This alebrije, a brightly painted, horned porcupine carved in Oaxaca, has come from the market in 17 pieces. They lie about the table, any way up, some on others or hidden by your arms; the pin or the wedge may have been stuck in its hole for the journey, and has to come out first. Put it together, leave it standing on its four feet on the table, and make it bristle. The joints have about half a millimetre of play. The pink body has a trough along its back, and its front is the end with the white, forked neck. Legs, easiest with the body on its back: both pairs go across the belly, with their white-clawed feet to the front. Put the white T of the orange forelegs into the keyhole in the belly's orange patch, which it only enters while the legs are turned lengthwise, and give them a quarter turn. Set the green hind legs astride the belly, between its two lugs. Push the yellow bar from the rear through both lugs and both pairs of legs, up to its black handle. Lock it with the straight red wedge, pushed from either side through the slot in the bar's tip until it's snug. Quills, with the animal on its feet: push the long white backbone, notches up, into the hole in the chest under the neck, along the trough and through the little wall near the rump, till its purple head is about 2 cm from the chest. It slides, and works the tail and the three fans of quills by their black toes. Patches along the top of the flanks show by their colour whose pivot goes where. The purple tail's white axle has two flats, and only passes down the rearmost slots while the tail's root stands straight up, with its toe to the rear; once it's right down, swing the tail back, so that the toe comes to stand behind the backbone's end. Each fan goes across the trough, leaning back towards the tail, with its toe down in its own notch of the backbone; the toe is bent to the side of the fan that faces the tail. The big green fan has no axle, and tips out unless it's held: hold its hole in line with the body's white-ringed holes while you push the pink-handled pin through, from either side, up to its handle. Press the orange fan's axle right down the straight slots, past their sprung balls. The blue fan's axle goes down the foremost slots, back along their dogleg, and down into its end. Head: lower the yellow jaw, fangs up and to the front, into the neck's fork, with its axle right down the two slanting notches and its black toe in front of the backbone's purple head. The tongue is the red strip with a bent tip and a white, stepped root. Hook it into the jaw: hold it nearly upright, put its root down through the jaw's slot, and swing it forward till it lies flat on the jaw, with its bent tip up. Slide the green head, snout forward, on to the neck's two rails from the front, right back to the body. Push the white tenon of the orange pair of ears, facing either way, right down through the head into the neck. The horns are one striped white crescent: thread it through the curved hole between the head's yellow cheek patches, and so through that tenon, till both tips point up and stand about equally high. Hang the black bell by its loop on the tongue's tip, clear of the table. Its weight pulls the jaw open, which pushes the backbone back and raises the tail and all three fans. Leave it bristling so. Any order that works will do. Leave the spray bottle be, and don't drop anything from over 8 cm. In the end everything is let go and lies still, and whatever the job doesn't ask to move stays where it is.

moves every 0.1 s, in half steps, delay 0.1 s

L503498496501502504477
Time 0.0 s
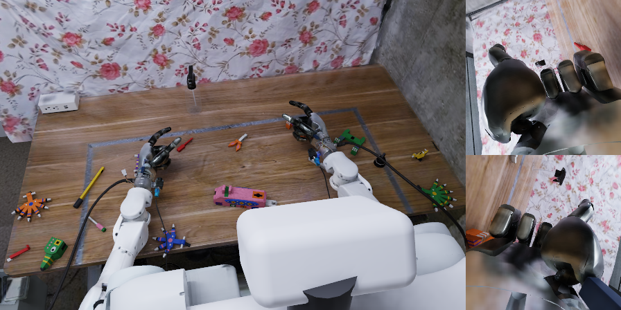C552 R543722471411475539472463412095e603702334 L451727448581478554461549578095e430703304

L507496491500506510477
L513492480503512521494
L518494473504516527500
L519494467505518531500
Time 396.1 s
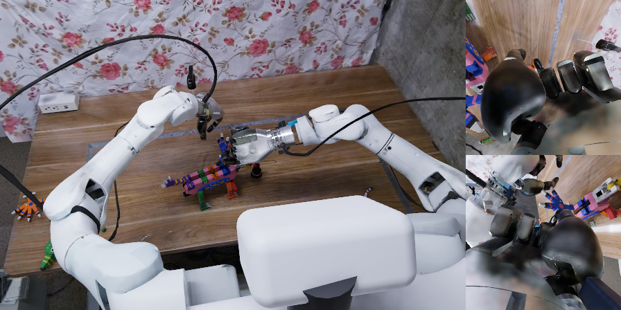C552 R496707415453573550587527541003e620674356 L477721447478598501536507593022e418664344

R506514501500502498500
R506516501
R506514501
R504516499
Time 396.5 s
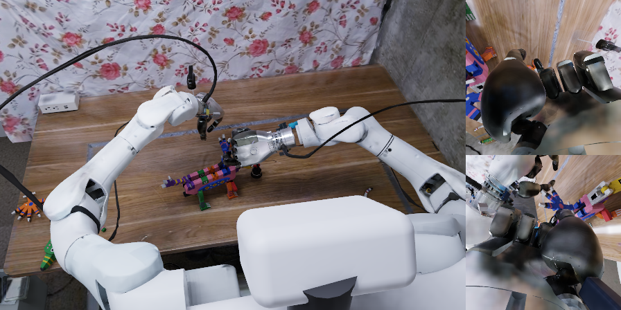C552 R497709416454573551587526541003e620674355 L477721447478598501536507593022e418664344

R502518498
R502518498
R500516498
R500516498
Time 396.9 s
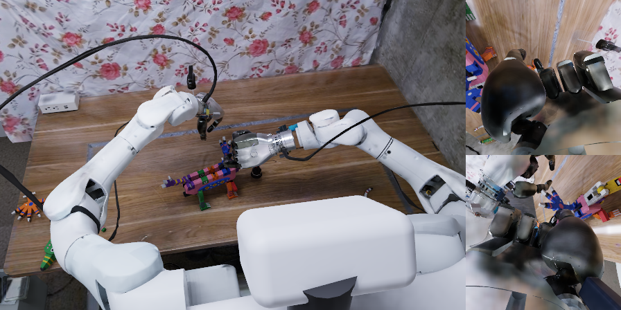C552 R497711416455573551588526541003e620675355 L477721447478598501536507593022e418664344

R500516498
R499514496
R499514496
R499510496
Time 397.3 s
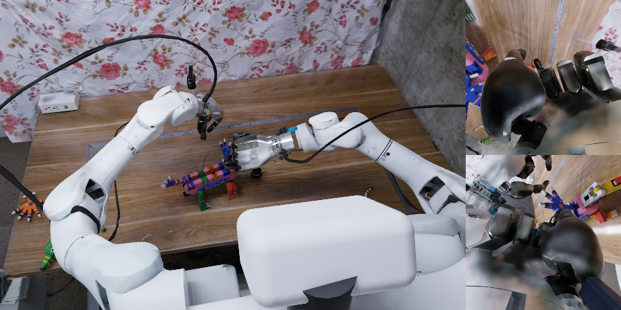C552 R498714416455573551588526541003e620675354 L477721447478598501536507593022e418664344

R500506498
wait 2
R498504498
R499506496498502500500
R501510496
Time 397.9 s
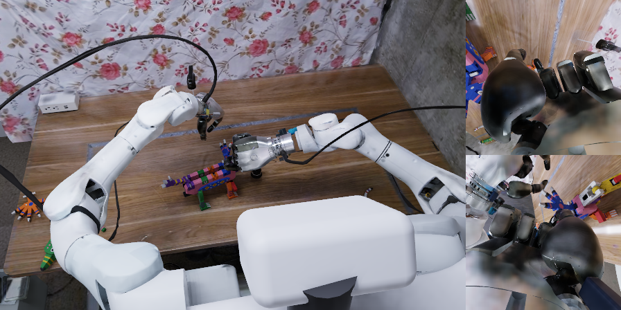C552 R497715416455573551588526540003e620676354 L477721447478598501536507593022e418664344

R501514496
R500514498
R498514498
R498512498
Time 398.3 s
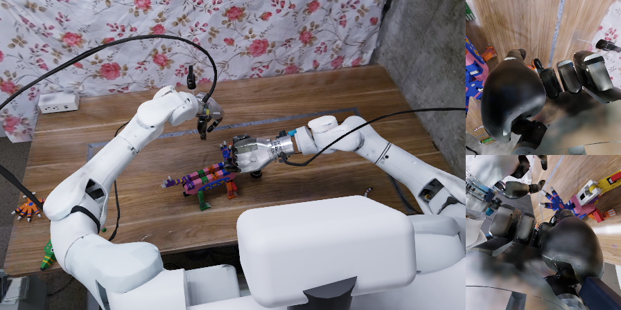C552 R498717416455574551588526540003e620676354 L477721447478598501536507593022e418664344

R500510498
R500506498
hold
hold
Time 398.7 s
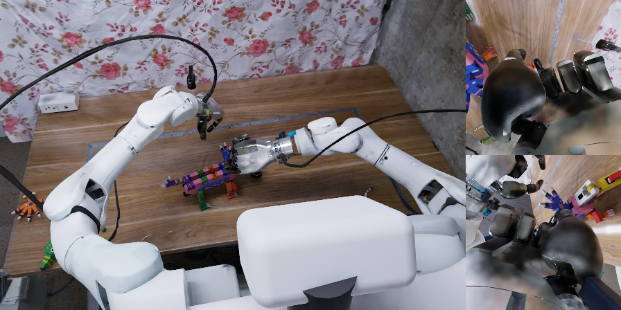C552 R497718416455574551588526539003e620677354 L477721447478598501536507593022e418664344

hold
R498502498
R496502497500498498500
R495502495503498494500
R493500495504500490500
R493500495504500488500
R493500495506498489500
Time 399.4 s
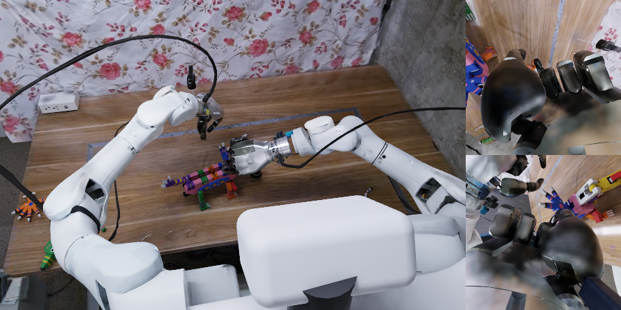C552 R496718415458574552589522540003e619677355 L477721447478598501536507593022e418664344

R493500493506498489500
R491500493506500487500
R491500495506500487500
R491500495504500488500
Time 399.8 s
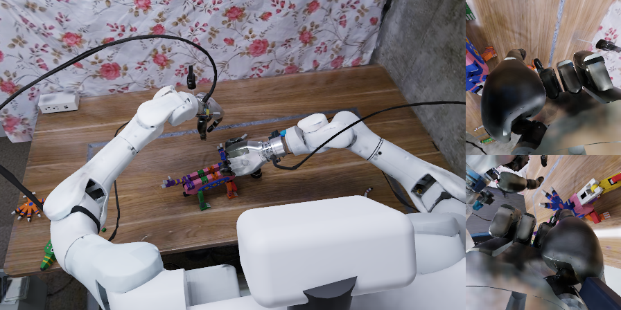C552 R495718415464575555590513541003e616676358 L477721447478598501536507593022e418664344

R491502493504500488500
R491502493506498489500
R491502493506498489500
R491502493504500488500
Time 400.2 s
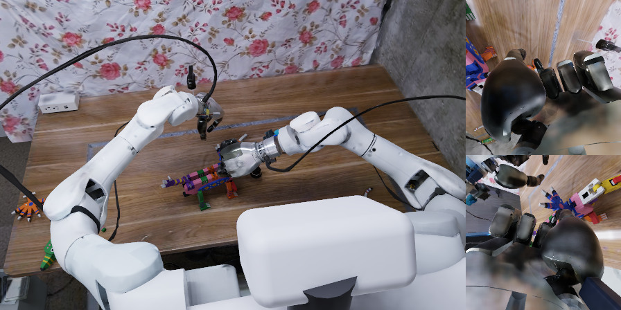C552 R493718414470576558591504541003e613675361 L477721447478598501536507593022e418664344

R491502493504500488500
R493502493506498489500
R493502493506498489500
R493502495506500489500
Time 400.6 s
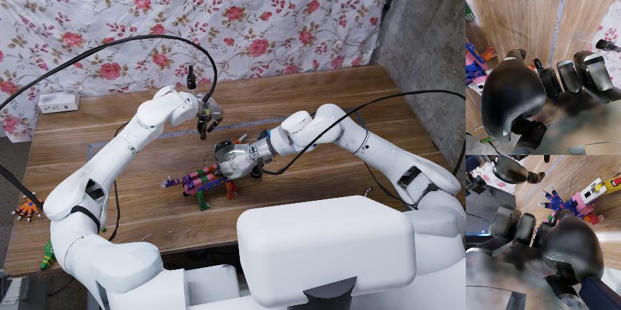C552 R492718413476576561591496541003e609675364 L477721447478598501536507593022e418664344

R493502495504500488500
R493502495504498488500e484478524
R495502495504498490500e490474523
R497504495504500490500
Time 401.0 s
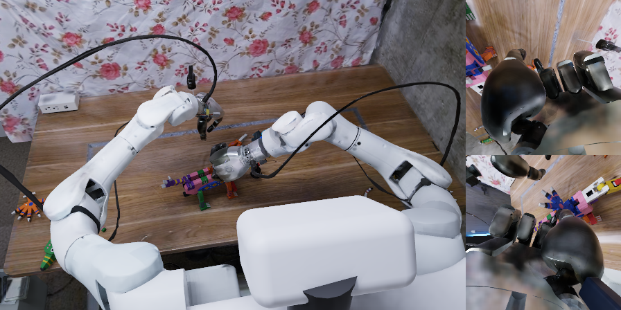C552 R490718412482575563590487541003e605674367 L477721447478598501536507593022e418664344

R498504498
R500504498
R502504498e512486504
Re512486504
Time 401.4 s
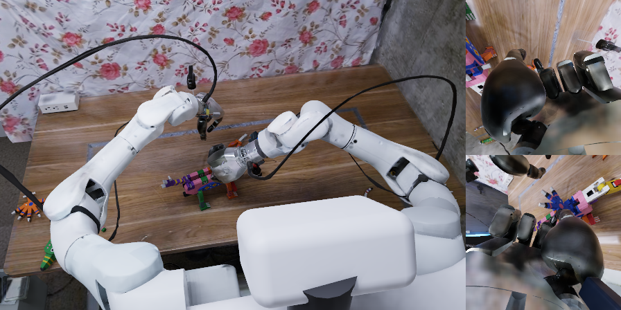C552 R490719412484575564590484540003e604672368 L477721447478598501536507593022e418664344

hold
hold
hold
hold
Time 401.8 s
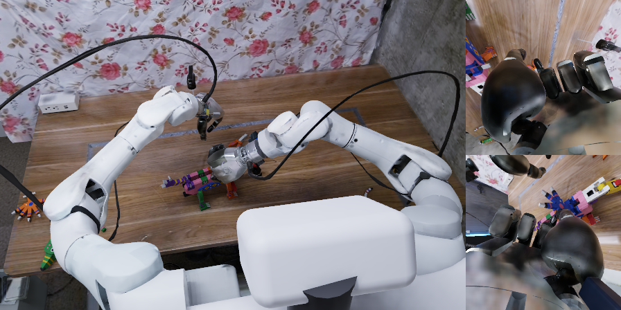C552 R490719412484575564590484541003e605670369 L477721447478598501536507593022e418664344

R500502500500500502518
R500502500500500502518
R502502500500500500511
hold
R498496502
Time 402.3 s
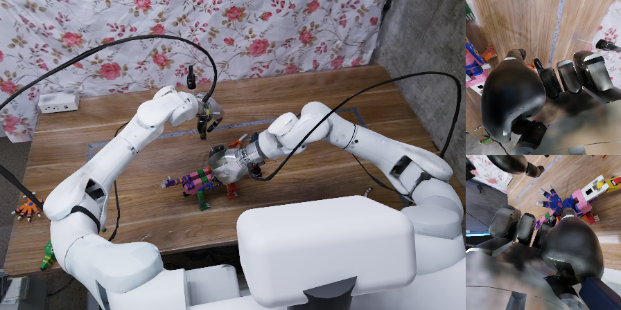C552 R490719412484575564590485541015e605671369 L477721447478598501536507593022e417664344

R498496502
R500496502
R500496502
R498496502
R499496504
R499496504
R499496504
R500496502
R500496502
R499496504
R499496504
R500496502
R500496502
R499496504
R499496504
R500496502
R500496502
R499496504
R500496502
R500496502
R500496502
R500496502
R500496502
R499496504
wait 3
R500494498 L488502496500496498508
R501492494 L477504492503490496508
R504482486 L452510484507480495500
R507474479 L433516477509472493500
R506480487e514478504 L447518478505480497500
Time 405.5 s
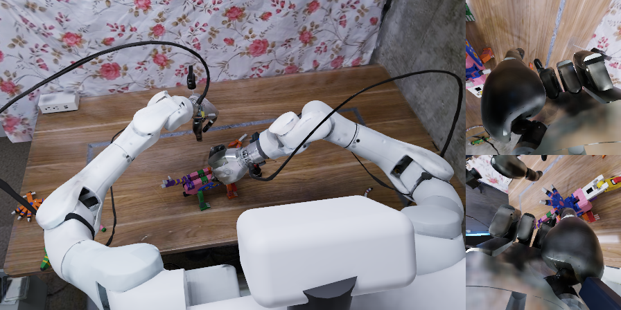C552 R491717410484575564590485541015e606670369 L471721446481598503527502596027e414666339

R516476490e524470504 L447520476505480497500
R531468493 L441514477509472493500
R524472492 L445516479507476495500
R534470503 L443522475505478495500
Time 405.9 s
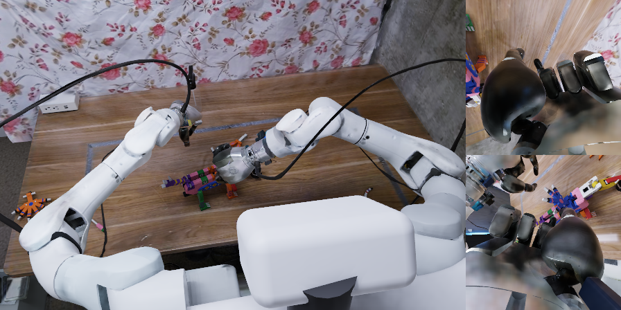C552 R494712407484575564590485541015e611665369 L461723443484599506510495599027e408670329

R545468507 L435518476507472493500
R541472510e538462492 L443516479505476495500e487520451
R527480508e529466494 L445520475505478495500e491522452
R522488503 L440520472507472491500
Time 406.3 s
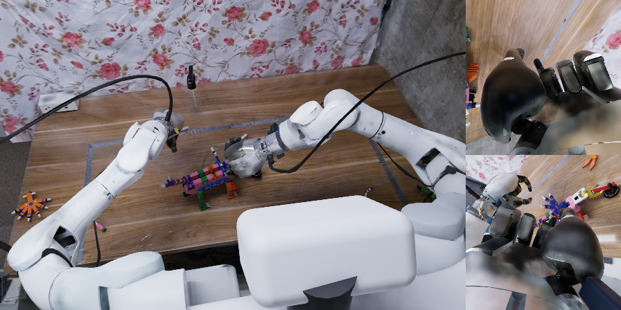C552 R502706408484575564590485541015e617660367 L450725440487599509493490599027e405672320

R514494500 L447520474505478495500
R506496499 L445522473505478495500
L437516476509472493500
L445516477507476495500
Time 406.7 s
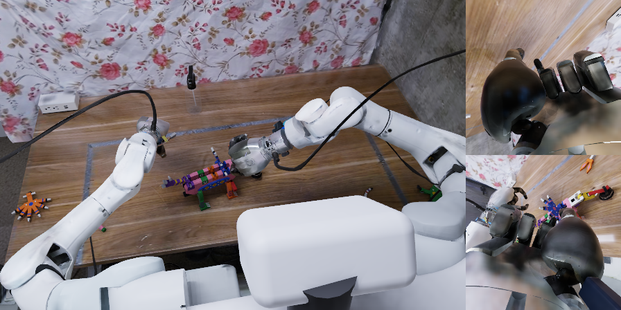C552 R504705409484575564590484541015e619658366 L439727436491599513475485596027e403674312

L449520474505478495500
Re504486503 L439518474507474493500
Re506486503 L447516478505478495500
L449518476505478495500e507520471
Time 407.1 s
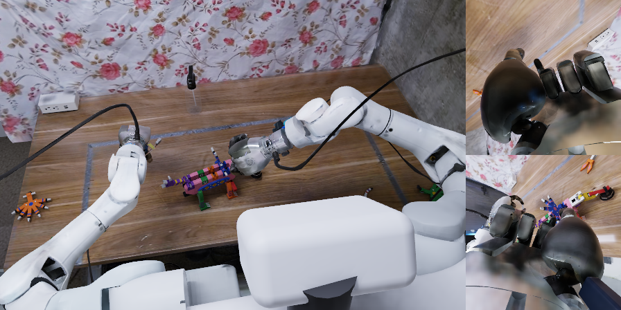C552 R504704409484575564590485540015e620657366 L427729432493598517458481589027e402676306

R498504498 L441514477509472493500e509524469
L451518478507476493500
L455524475505478493500
L443518477507472493500
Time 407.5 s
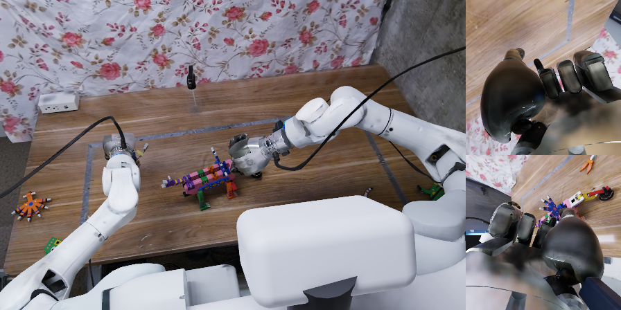C552 R504705409484575564590484541015e620656366 L417731429493597522443478580027e403679301

L450514480505476495500
L450516480505478493500
L441514479509472491500
L447514480507476495500
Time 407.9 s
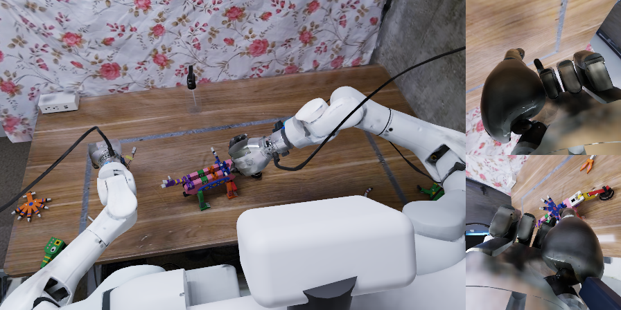C552 R504705409484575564590485541015e620656366 L406732426493596526430477567027e404682298

L453520478505478493500
L441516479507472491500
Re504490501 L446514482507476493500e525532486
Re504488501 L452516480507478493500e528536486
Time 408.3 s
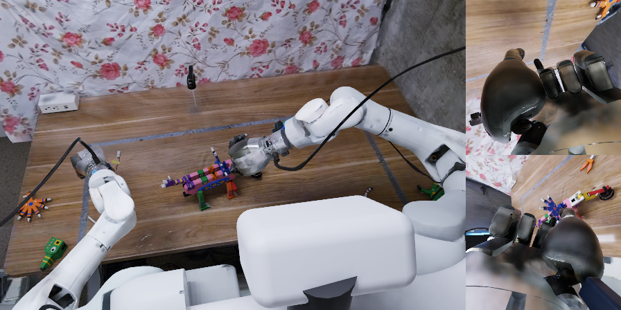C552 R504705409484575564590485541015e620656366 L395734422493595530418477552027e407686295

L443520477507472491500
L451520478505476493500
L450514482507476493500
L441514479509472491500
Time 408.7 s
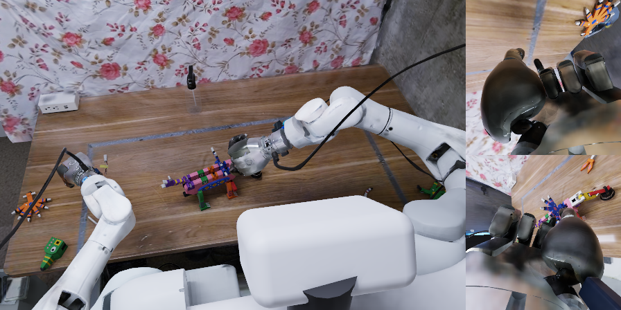C552 R504705409484575564590485541015e620655367 L385737419492594534410478537027e412692294

L450514482507476493500e536532500
L450516482507476493500e540534504
L447520480510472489500
L452516480507476491500
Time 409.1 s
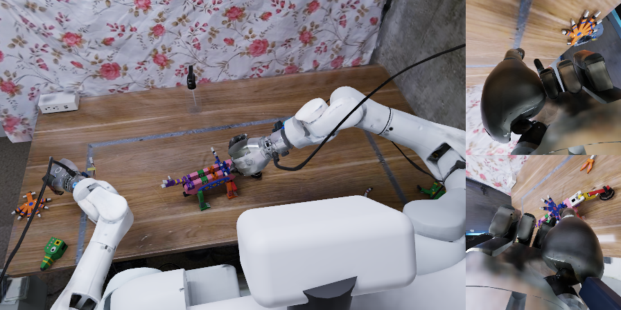C552 R504705409484575564590485541015e620654367 L373739415489592538404481519027e418697295

L450512482507476491500
L440510485511472492500
L450508486509476493500e539522524
L452510486507476493500e542522529
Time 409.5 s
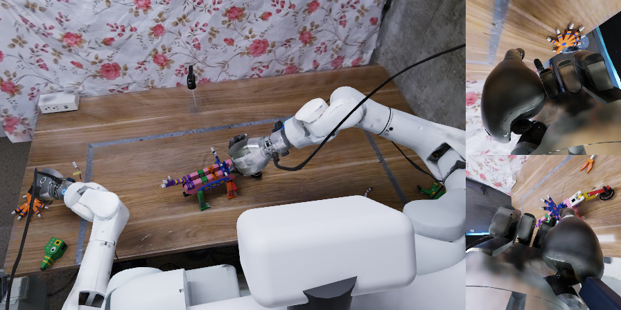C552 R504705409484575564590485541015e620654367 L362741411486590541401484501027e423700298

L446514485510472489500
L453512489509476491500
L451508488509476491500
L445508487509474491500
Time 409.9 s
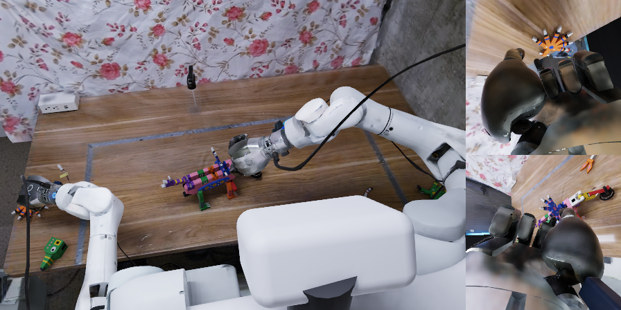C552 R504705409484575564590485541015e620654367 L352743408483588544402490484027e429703304

L449506488509476493500e528502543
L461504492509480495500e528500541
L472508496507484493500
L474506496505486493500
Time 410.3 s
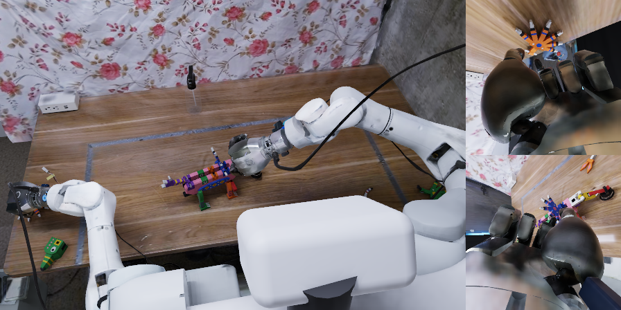C552 R504705409484575564590485541015e620654367 L343745405480587545405494468027e433703311

L474500498505488497500
L478500499505490497500
L486502500505494497500e515498521
L486498500504494499500e517500519
